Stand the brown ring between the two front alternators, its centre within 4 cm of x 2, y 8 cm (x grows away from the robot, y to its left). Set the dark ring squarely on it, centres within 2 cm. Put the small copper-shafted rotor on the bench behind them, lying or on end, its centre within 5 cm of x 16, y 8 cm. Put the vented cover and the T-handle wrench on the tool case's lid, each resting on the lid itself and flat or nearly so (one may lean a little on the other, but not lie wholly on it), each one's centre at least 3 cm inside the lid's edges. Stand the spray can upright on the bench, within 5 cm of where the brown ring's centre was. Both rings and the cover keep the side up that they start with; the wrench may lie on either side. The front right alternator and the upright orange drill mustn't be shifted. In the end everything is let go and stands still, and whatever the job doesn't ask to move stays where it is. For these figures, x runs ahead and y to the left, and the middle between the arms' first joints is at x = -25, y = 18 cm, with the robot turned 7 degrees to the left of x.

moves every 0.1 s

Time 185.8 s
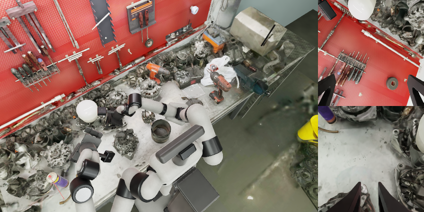C559 R430756370434572476479513597021e535742382 L424697329454562563452542423090e452725234

R475499472502497507500
R476499472502497507500
R476499470501496507500e488499495
R477500471502496507500e489498496
R479500470502496507500
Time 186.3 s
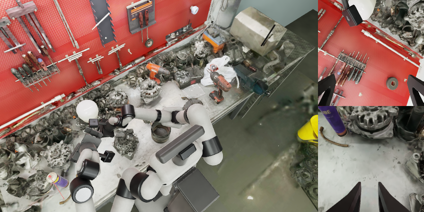C559 R418758355429565474472508596021e530743378 L424697329454562563452542423090e452725234

R478496470502496509500
R479497470501496509500
R480499469500496508500
R480501469500496508500
R481500468500496508500
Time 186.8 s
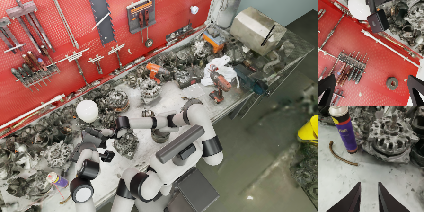C559 R408759340423555469464502593021e524744374 L424697329454562563452542423090e452725234

R481500468499496507500
R481499467499497507500
R482499470498497507500
R485499473498497505500
R488499481499498504500
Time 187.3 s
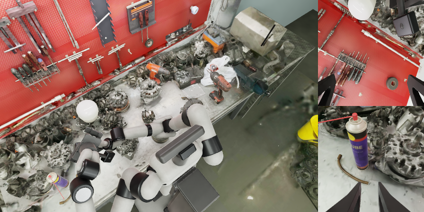C559 R400761327419547465460500592021e519746367 L424697329454562563452542423090e452725234

R493497487499499503500e495505489
R494497489e496505489
R493499489499499501500
R493498488
R494498489499498502500
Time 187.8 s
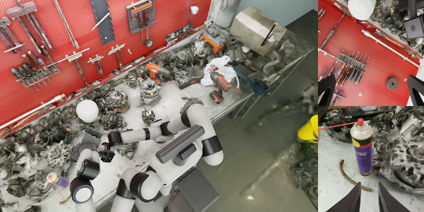C559 R396761322418545464460500592021e516747363 L424697329454562563452542423090e452725234

R495497491
R496498492
R496498491499499502500
R495497491
R497498494
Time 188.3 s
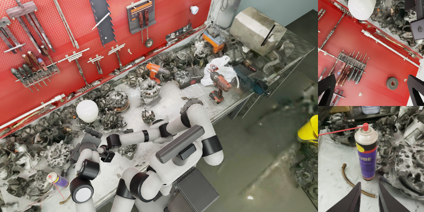C559 R395762319418544463459500591021e515747362 L424697329454562563452542423090e452725234

R498497497
R498495499
R499497499
R499497499
R499497499
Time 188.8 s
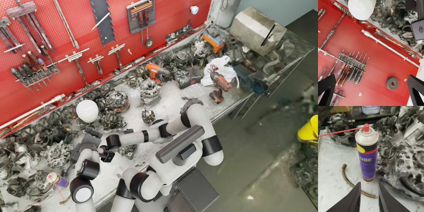C559 R394762318418543463459500591021e514747361 L424697329454562563452542423090e452725234

R499497499
R499498499
hold
hold
hold
hold
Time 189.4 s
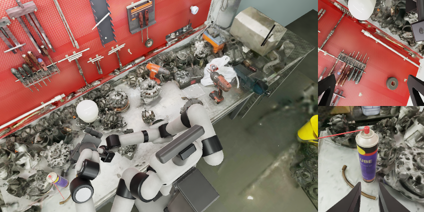C559 R394761318418543463459500591021e514747360 L424697329454562563452542423090e452725234

R490503495498500503540
R481506489497500505540
R477510485497500505539
R476508482497499506520
R474506482497499506509
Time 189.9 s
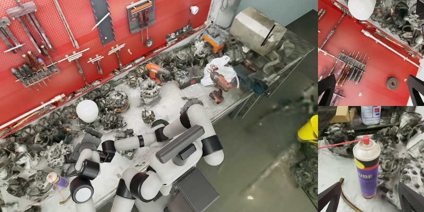C559 R384765313414534461459500591072e509747355 L424697329454562563452542423090e452725234

R474506483497500505500
R485501489498500503500
R486499491498500503500
R484501492499500503500
R484504491498500502500
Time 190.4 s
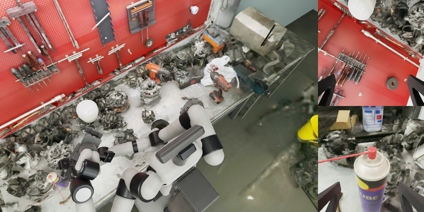C559 R375768307413528460458499591072e501743348 L424697329454562563452542423090e452725234

R490500496
R491499497
R490500498
R491501497
R492499497
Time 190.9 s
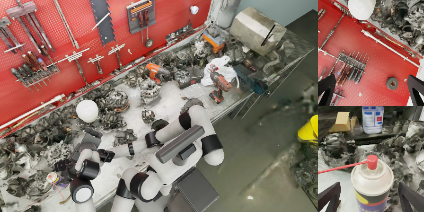C559 R371769305412527460458500591072e497739344 L424697329454562563452542423090e452725234

R492499497
R493500498
R493500497499500501500
R494499499
R498500500
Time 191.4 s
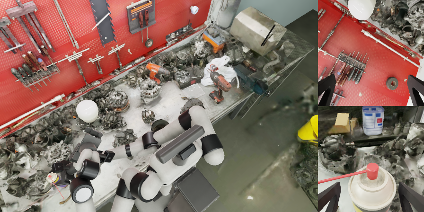C559 R368769304412526459458499591072e494736342 L424697329454562563452542423090e452725234

R499499500
hold
R499499502
R499498502
R499499501
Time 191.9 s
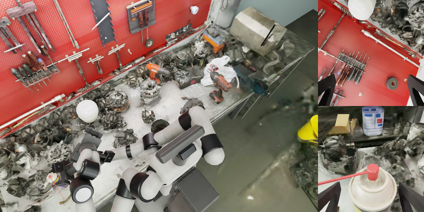C559 R368769304412526460458500591072e494737341 L424697329454562563452542423090e452725234

hold
Re499497502
Re498496503
Re498496503
Re498496503
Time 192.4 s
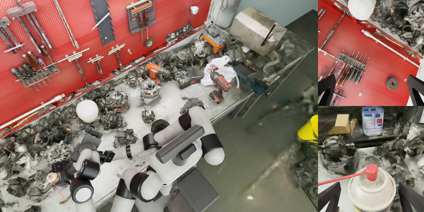C559 R368769304412526460458500591072e494738341 L424697329454562563452542423090e452725234

Re498496503
R500500500500500500460
R500500500500500500460
R500500501500500500460
R500500500500500500460
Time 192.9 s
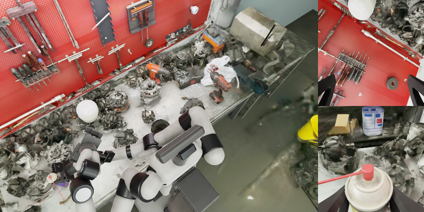C559 R368769304412526460458500591046e494738341 L424697329454562563452542423090e452725234

R500500500500500500460
R500500500500500500460
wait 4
R500495500
R501489500
R505478501500501500490
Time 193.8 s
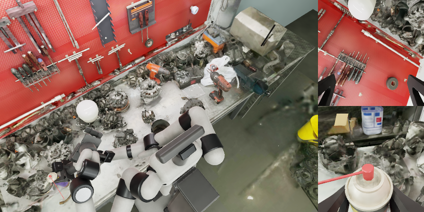C559 R369768304413527460459502591046e496739341 L424697329454562563452542423090e452725234

R509470502
R516469509502502500490
R523476513503503498490
R527483516503503496490
R527489520503504496490
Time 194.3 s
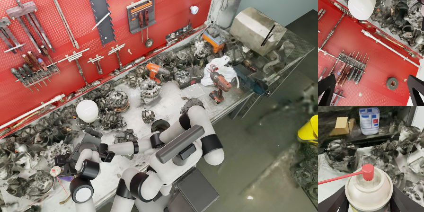C559 R379756310412532464462501593046e504746346 L424697329454562563452542423090e452725234

R524488524503504496490
R522487525502503496490
R517484528501503497490
R514484532502504497490
R513484531502503496490
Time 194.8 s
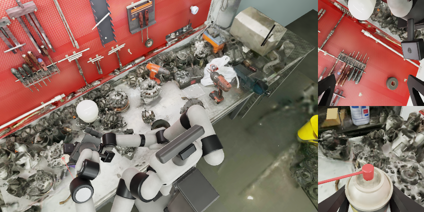C559 R389750324414541470468501595046e510749353 L424697329454562563452542423090e452725234

R512482530501502497490
R511481532501503497490
R511482530501502497490
R510482529500501497490
R510482529500502497490
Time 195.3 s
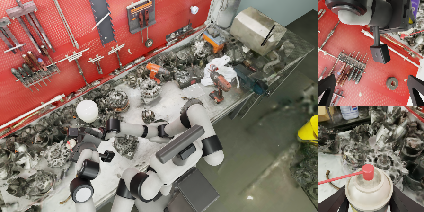C559 R395743341415547475474503596046e512747360 L424697329454562563452542423090e452725234

R510482530501502497490
R511482529501501497490
R511482530500502497490
R512484529500502497490
R513485529500502497490
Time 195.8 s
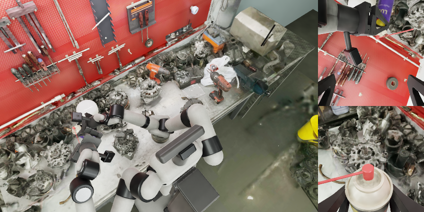C559 R401736356418553479478505598046e513744367 L424697329454562563452542423090e452725234

R513485530501502497490
R514486530501502497490
R516487528500502497490
R517487528500503498490
R519490528500503498490
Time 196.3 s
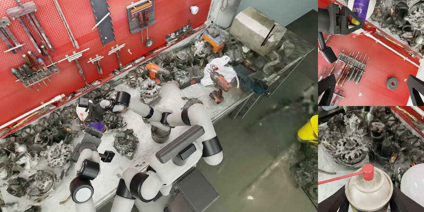C559 R409731372420557484485506599046e516740374 L424697329454562563452542423090e452725234

R520492528500502497490
R521492528501503497490
R522493527501503497490
R524494524500503498490
R524496525500503498490
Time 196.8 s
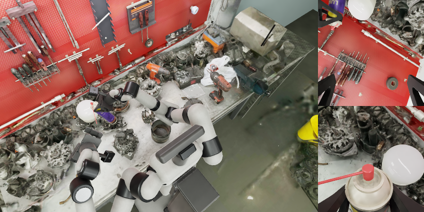C559 R421729386422562488491508599046e523738381 L424697329454562563452542423090e452725234

R526498525500503498490
R527499524500503497490
R527499526502505498490
R528500526502505498490
R529502524501504499490
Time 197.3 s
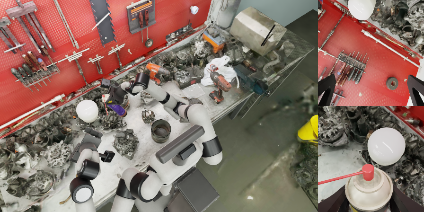C559 R434729398424564492498509600046e534736387 L424697329454562563452542423090e452725234

R529504524501504498490
R529505523500505499490
R530506519500504500490
R531507520500504499490
R531508520500504499490
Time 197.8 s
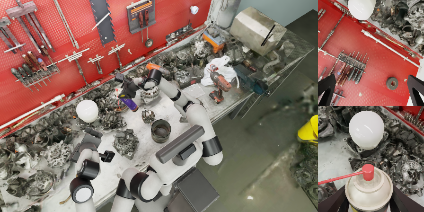C559 R450732409425566499507509599046e548737389 L424697329454562563452542423090e452725234

R530508518500504500490
R529507517500504501490e537498501
R529508516500504501490e540496500
R532510521501506501490
R532509521501506501490
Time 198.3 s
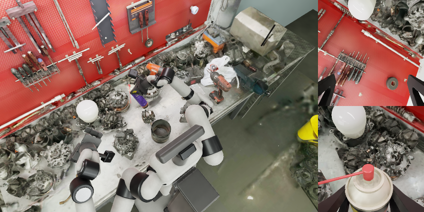C559 R466736419424565506515508599046e565737388 L424697329454562563452542423090e452725234

R530511515500504501490
R529510513500503502490e539494492
R530510515500504502490e540492491
R532512517501505501490
R531511517501505502490
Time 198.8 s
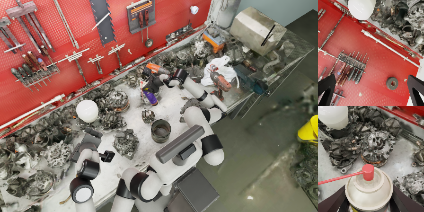C559 R482740427423562513523508597046e582737382 L424697329454562563452542423090e452725234

R529512512500503502490
R529513513500504502490
R529513513501504503490
R529512514501504503490e522503479
R529513514501504503490e520502479
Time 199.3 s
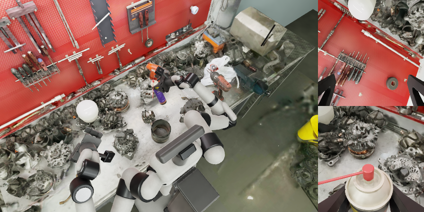C559 R497746434422559520530507595046e593740372 L424697329454562563452542423090e452725234

R529514515500505503490
R530514516500505503490
R531513517501505503490
R531513519502506504490
R530513519502506504490
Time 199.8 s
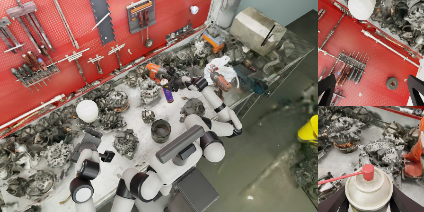C559 R512752442421554528538507592046e599742362 L424697329454562563452542423090e452725234

R531512519502506504490
R531511521502506505490
R530512521503507505490
R530512522503507505490
R529511523504507505490
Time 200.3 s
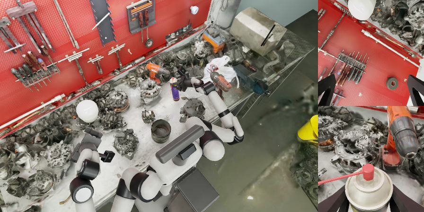C559 R526759451421547539547506588046e600746354 L424697329454562563452542423090e452725234

R527511526505508506490
R523510527506509506490
R513511531506509507490
R507508536507510507490
R502499525506507505490
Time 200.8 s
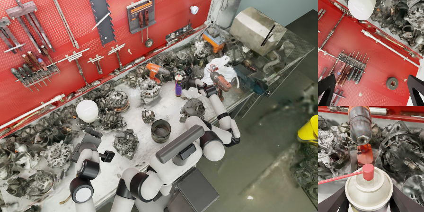C559 R535766464423536553558504581046e596750353 L424697329454562563452542423090e452725234

R495495520506505504490e486508508
R490497521506505504490
R488499521505505505490
R492499518504504503490
R493497515504503502490
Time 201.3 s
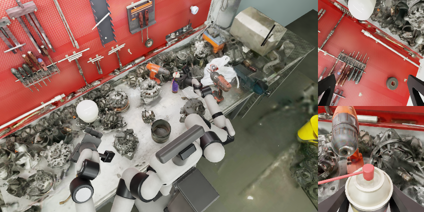C559 R531768472425530560563502578046e591753357 L424697329454562563452542423090e452725234

R493497512503502502490
R495497509502502502490
R497499508
R498500508
R497501508
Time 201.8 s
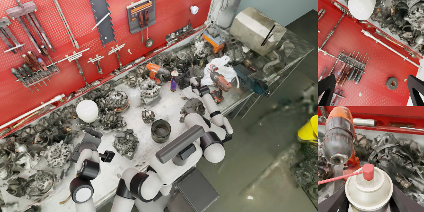C559 R528768475426527561564501577046e589753359 L424697329454562563452542423090e452725234

R498502507
R499504506501501501490
R500504504
R500504503
R500504502
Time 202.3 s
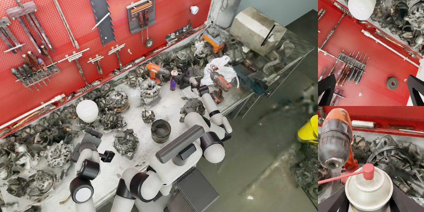C559 R528768476426526562564500577046e588753360 L424697329454562563452542423090e452725234

R501504502
R501504501
R501504501
R501504501
R500503501
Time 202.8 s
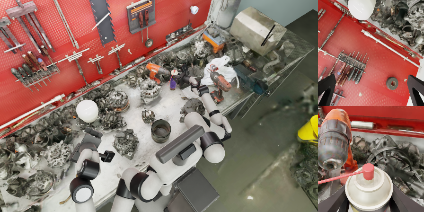C559 R528768477426526562564500577046e588753361 L424697329454562563452542423090e452725234

R500502500
hold
hold
R501501499500500500525
R501501499500500500525
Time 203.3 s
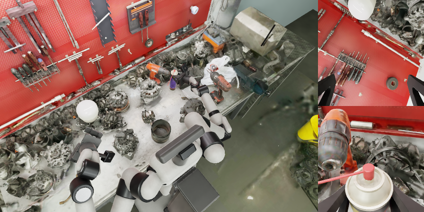C559 R528769477426526562564501577055e588753360 L424697329454562563452542423090e452725234

R511497491500500500523
R519491484501500500506
R523486481
R516488481
R513490483
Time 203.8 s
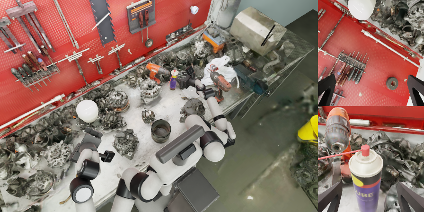C559 R537766470428526564566500575069e592754352 L424697329454562563452542423090e452725234

R506492489
R504492491
R503491491
R505489492
R503492492
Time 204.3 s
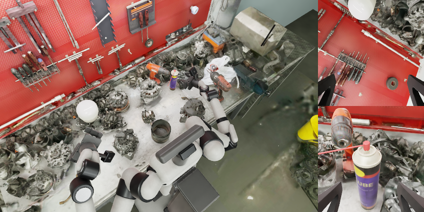C559 R541764467427526564566499575069e594754348 L424697329454562563452542423090e452725234

R503492493
R502492493e498503494
R502491493e498503494
R502491494
R501493496
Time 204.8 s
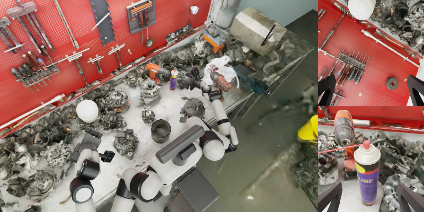C559 R544763465427526564566500575069e594755346 L424697329454562563452542423090e452725234

R498495496
R498495497
R498495498
R498494498
R497494498
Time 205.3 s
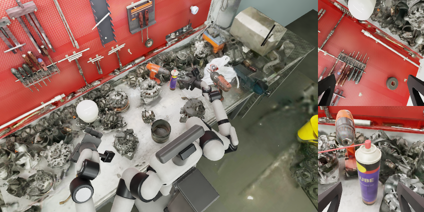C559 R544762464427526563565500576069e594755346 L424697329454562563452542423090e452725234

R498496499
R499498499
hold
hold
hold
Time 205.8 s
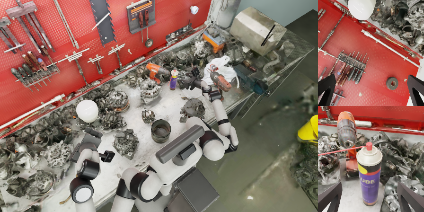C559 R543762464426525563565500576069e594755346 L424697329454562563452542423090e452725234

hold
hold
hold
hold
hold
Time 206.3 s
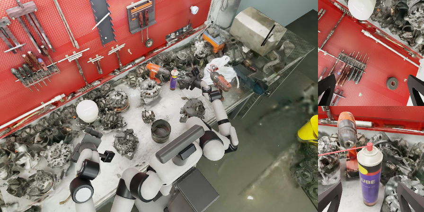C559 R543762464426525563565500576069e594755346 L424697329454562563452542423090e452725234

hold
hold
hold
hold
hold
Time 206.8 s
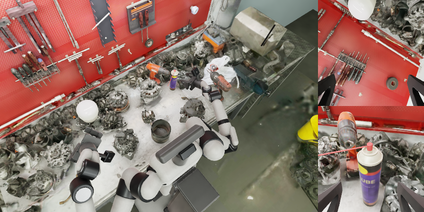C559 R543762464426525563565500576069e594755346 L424697329454562563452542423090e452725234

done
